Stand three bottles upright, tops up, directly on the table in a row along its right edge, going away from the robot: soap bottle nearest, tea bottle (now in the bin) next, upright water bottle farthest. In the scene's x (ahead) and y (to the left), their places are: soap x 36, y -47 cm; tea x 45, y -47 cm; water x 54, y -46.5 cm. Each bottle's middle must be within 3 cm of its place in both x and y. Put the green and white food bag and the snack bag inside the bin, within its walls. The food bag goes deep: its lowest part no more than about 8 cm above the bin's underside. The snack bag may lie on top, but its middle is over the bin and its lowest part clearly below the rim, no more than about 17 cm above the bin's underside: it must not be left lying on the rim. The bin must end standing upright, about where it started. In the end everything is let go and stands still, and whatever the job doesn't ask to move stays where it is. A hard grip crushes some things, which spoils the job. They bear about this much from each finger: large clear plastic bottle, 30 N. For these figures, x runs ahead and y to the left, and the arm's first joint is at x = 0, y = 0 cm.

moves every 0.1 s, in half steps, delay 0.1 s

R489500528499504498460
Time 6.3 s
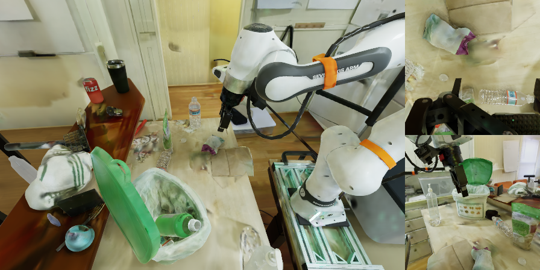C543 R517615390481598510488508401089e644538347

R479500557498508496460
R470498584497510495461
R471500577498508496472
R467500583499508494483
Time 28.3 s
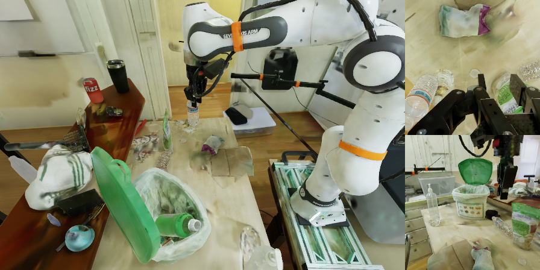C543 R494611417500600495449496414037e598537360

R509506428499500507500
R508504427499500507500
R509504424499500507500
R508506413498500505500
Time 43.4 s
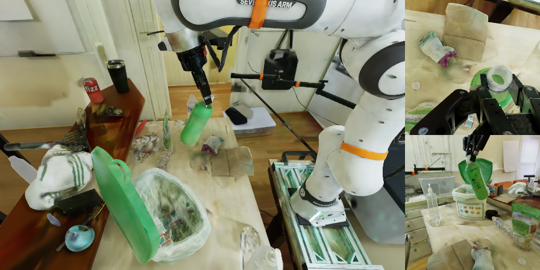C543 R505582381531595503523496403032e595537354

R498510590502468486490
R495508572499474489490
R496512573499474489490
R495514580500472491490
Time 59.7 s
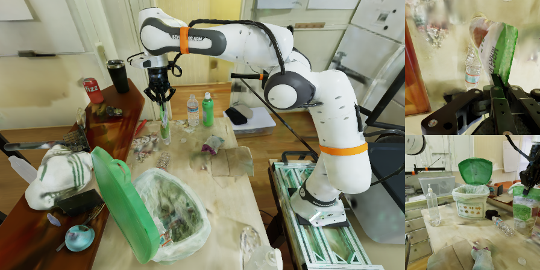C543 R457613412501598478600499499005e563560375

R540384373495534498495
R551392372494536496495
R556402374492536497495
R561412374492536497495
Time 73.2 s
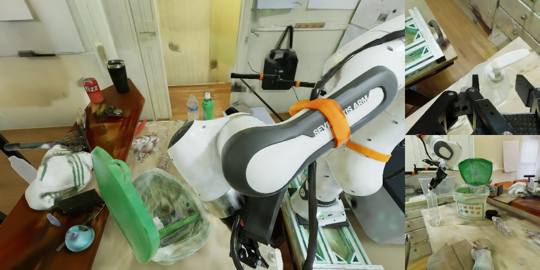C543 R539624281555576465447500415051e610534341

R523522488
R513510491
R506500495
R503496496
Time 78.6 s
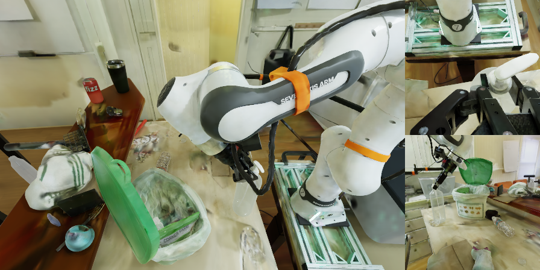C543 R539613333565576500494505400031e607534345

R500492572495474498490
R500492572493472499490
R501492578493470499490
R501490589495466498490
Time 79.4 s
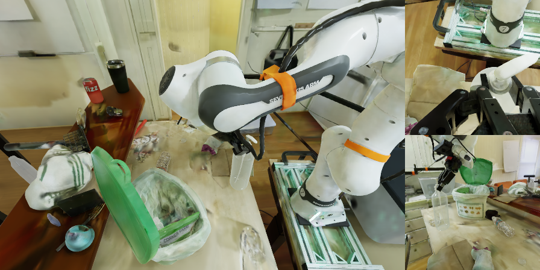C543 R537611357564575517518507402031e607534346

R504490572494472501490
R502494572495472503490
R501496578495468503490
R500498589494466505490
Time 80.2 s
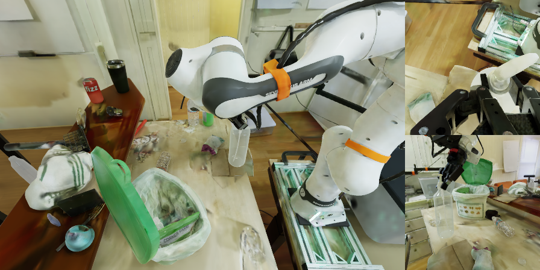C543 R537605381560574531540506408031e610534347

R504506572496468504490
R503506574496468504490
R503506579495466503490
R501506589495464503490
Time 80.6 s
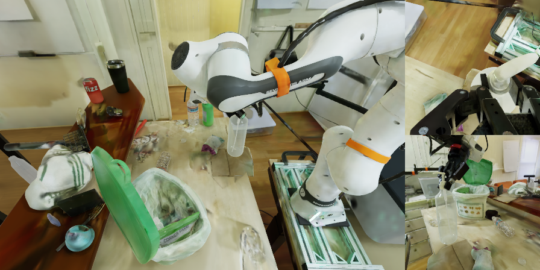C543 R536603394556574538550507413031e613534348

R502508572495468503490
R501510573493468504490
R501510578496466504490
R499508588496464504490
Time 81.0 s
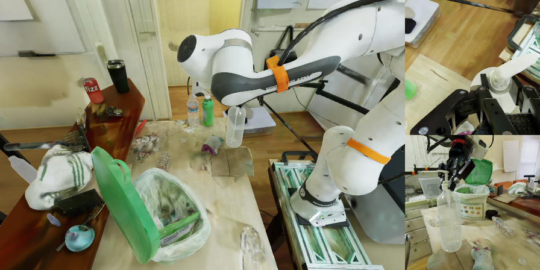C543 R536602406552574544559507419031e615534348

R501510571495468503490
R500512572495470503490
R497514575495468503490
R495514585496466502490
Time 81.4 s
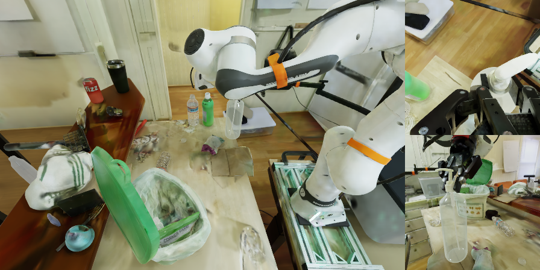C543 R536601418547574549566507426031e617534349

R496516569496470502490
R497520571496470502490
R494522574495470503490
R492524584495468503490
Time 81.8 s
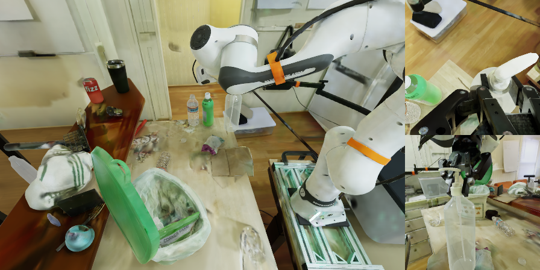C543 R536601431542574553573508432031e617534350

R495524567496474502490
R493532568496476502490
R487540569496476500490
R484546580496476500490
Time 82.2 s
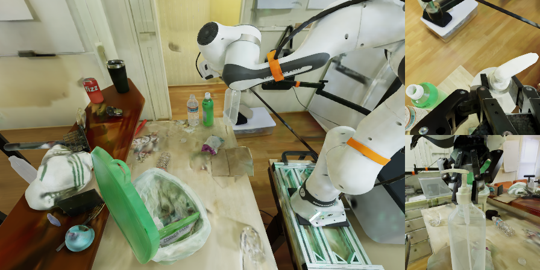C543 R536601443537574556578508438031e617534352

R484544566496480500490
R483550569496484500490
R479554571497486499490
R476556579497486499490
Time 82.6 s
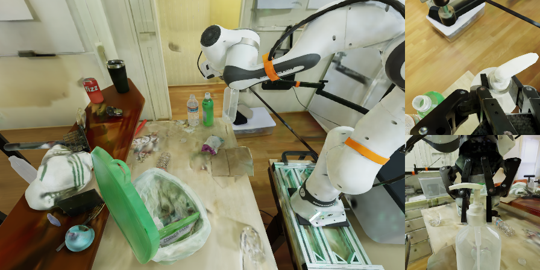C543 R536606453535574557580508441031e614534354

R476548565497488499490
R476550563496488500490
R475550557496488500490
R476546552497488499490
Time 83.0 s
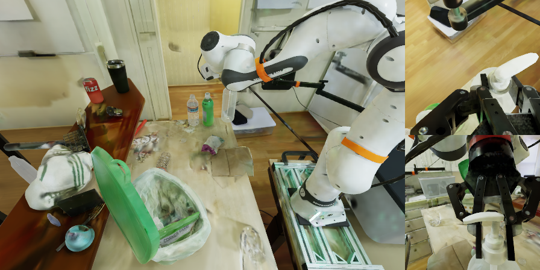C543 R536613463534574557580508441031e609534358

R478548537497488499490
R478548524498488501490
R478546513498488501490
R481538507498490501490
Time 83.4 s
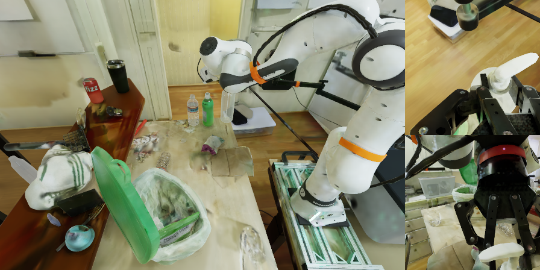C543 R535618468535574557581507442031e604535361

R484536503499490503490
R485534501499492503490
R487532500497492504490
R487534497498492505490
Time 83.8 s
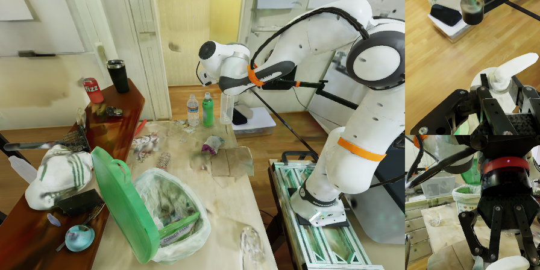C543 R535621469535574557582506442031e603536362

R487536497498492505490
R489534496498492505490
R490530494500492504490
R490524494500492504490
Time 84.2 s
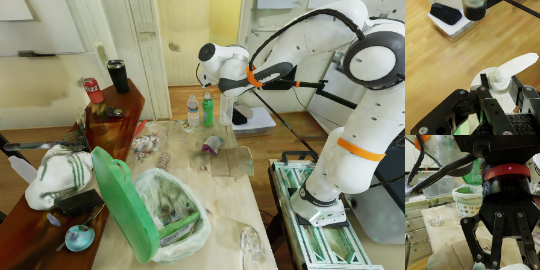C543 R534624470535574557582506442031e602536363

R489522492500492504490
R489520492497492504490
R491520491497492504521
R494516492499494503521
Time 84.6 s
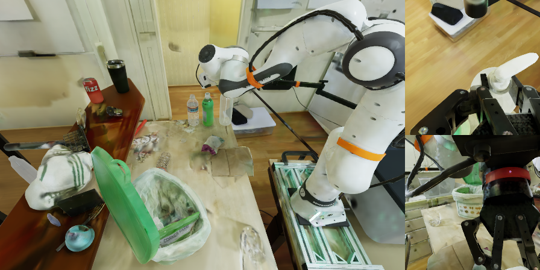C543 R534625470534574558582507443031e601536363

R496510493499494503521
R497504495498496501520
R499498494498498501511
R502496495
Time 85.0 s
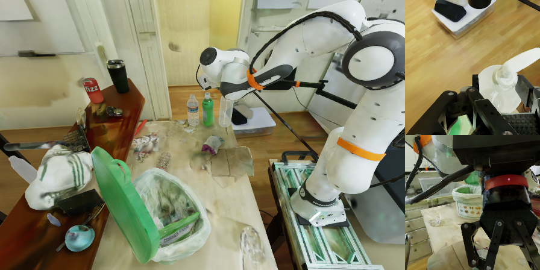C543 R533627470532575558583507445051e601536363

R502496495
R503496496
R503498496
hold
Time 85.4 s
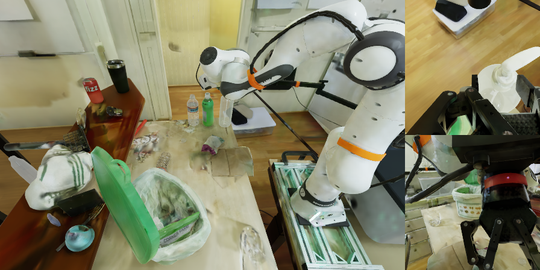C543 R533626469531575558583508445052e602536362

hold
hold
hold
hold
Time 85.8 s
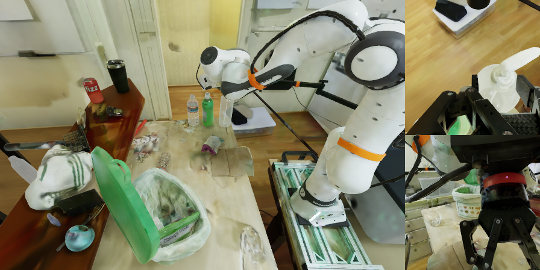C543 R533626469531575558584507446052e602536362

hold
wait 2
R492480484
R484460468
R475440454
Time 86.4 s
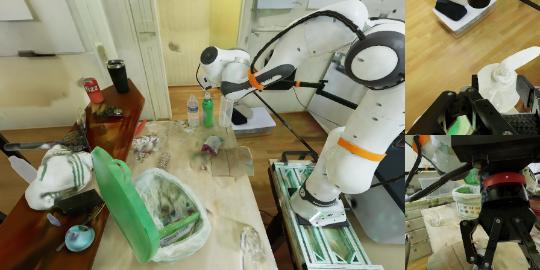C543 R533626468531575558584507446052e603536362

R471424445
R463428438502502499537
R456440433502502499537
R451472428501502497534
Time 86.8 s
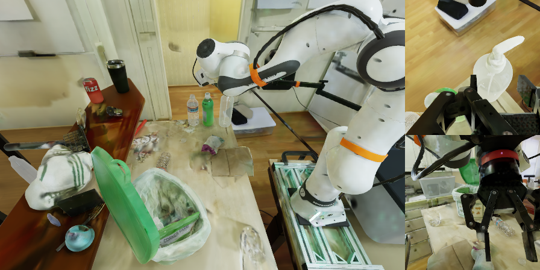C543 R528617460530576558584508447060e605535359

R448500427501504497523
R449516434501506497514
R458534434502506495500
R465548435502506495500
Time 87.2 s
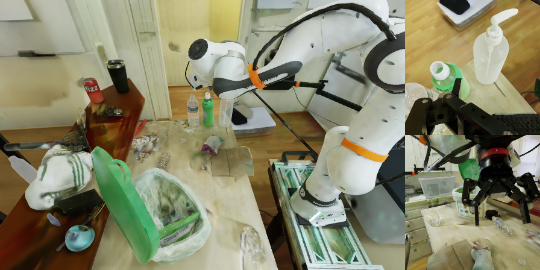C543 R521616449529576558585507449088e605535357

R472560434501504493500
R483548453502506495500
R485548452502506495500
R485550447503506496500
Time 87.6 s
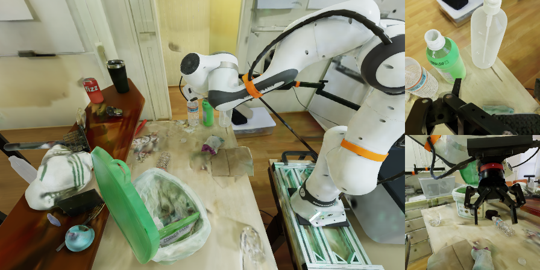C543 R517623439531576558586504450088e602535356

R482556436503504496500
R486544449503504496500
R482546446503506496500
R481548443501506497500
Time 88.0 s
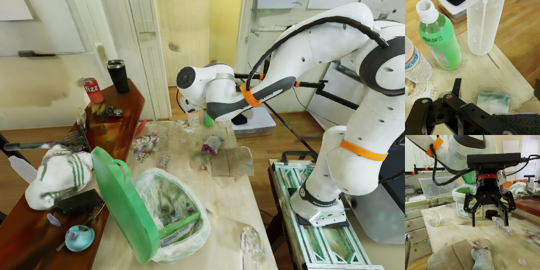C543 R515630431531575558587502451088e600536356

R477556435501506497500
R482544451504506498500
R479546448504506498500
R477548444504508498500
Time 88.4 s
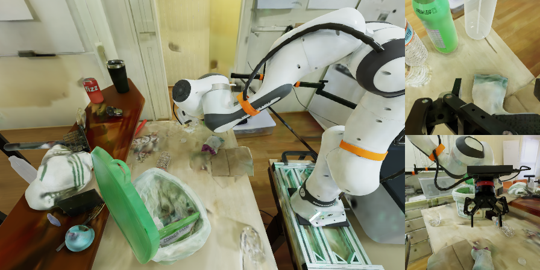C543 R512636422531576557587500452088e597536355

R473554435504508498500
R478542451504508498500
R476546447504506498500
R473548446504506498500
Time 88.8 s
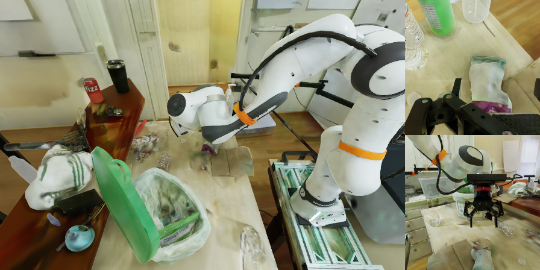C543 R509643414532575557588500452088e593538354

R471550441504506500500
R473542453504508500500
R473542460504508500500
R476540469504508500500
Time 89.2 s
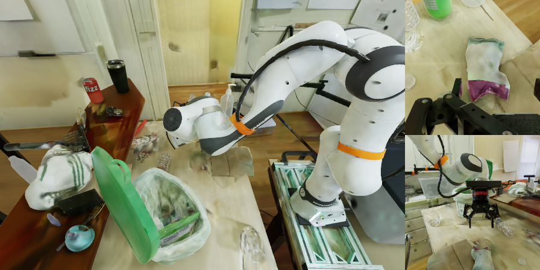C543 R506649405532575558588499452088e588539354

R476538474504508500500
R478536478503506501500
R478530482503506501500
R480526492503506501500
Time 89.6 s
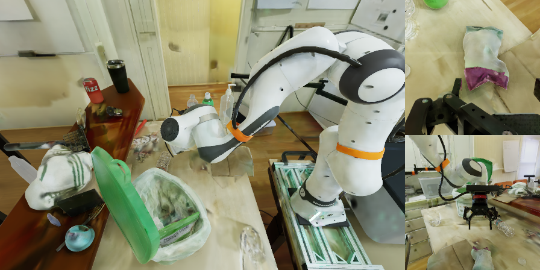C543 R505654401533575558588499452088e585540353

R484524499503506501500
R487524506502506504500
R487524509502506504500
R488524512502506504500
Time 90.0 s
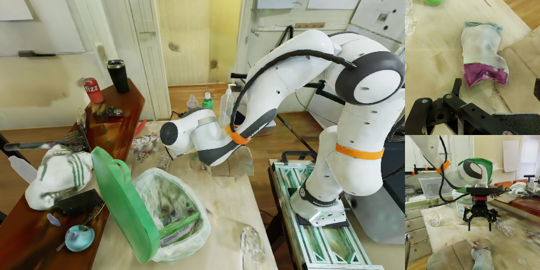C543 R505656401534574558587498452088e583541353

R488524512503506505500
R486522512503506505500
R485518510503504505500
R485514510503504505500
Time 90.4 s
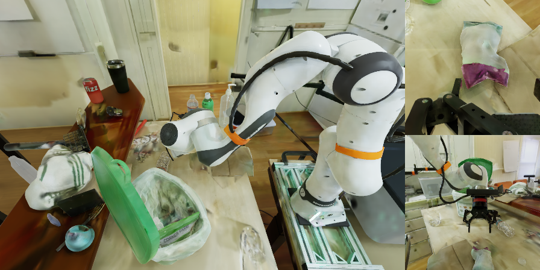C543 R506658401535574558587497451088e583541354

R485512510503504505500
R485512510503504505500
R487510509
R487508506
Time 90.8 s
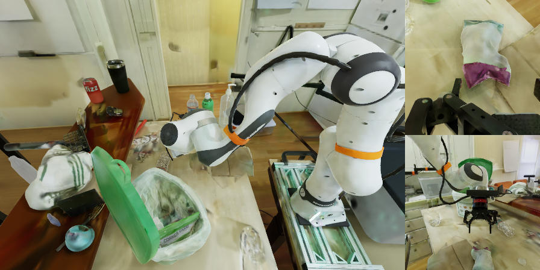C543 R505659402534575557586499450088e582542354

R491504504
R492500502
R496496500
R498496501
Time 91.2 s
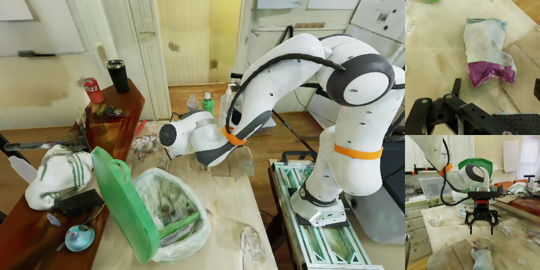C543 R504660402534574557586500449088e580542354

R503496501
R504496500
R504498500
R504498500
R504498500
R504498500
R504498500
R504498500
R514516515
R527534531
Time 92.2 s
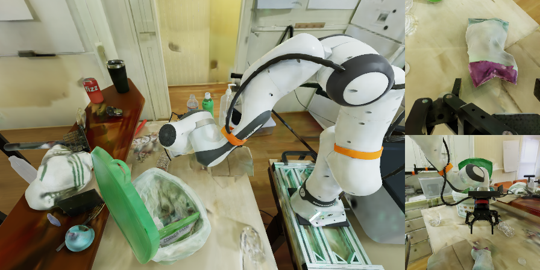C543 R504660402534574558586500449088e580543355

R535552543
R536566549
R533572548
R528570544
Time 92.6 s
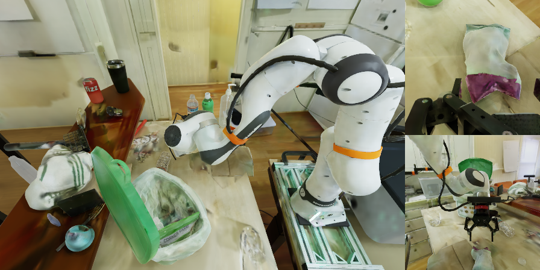C543 R508665409535573558586499449088e580543356

R522562536
R517552530
R509536518
R504522509
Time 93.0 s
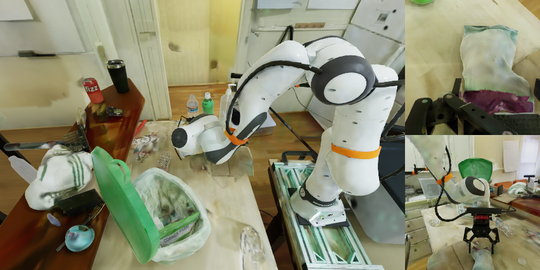C543 R512673414535573558586499449088e577545359

R499512503
R497508499
R497508499499500503460
R498508501499500503460
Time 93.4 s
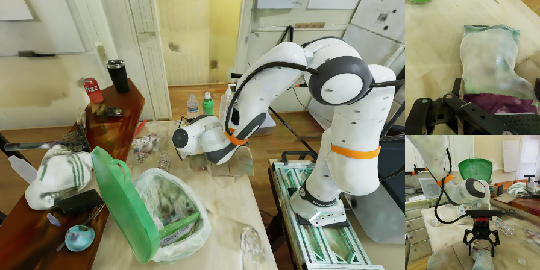C543 R512674415535573558586499449087e576545359

R500506500499500503460
R502506499499500503460
R502506499498500501460
R502504499500500500460
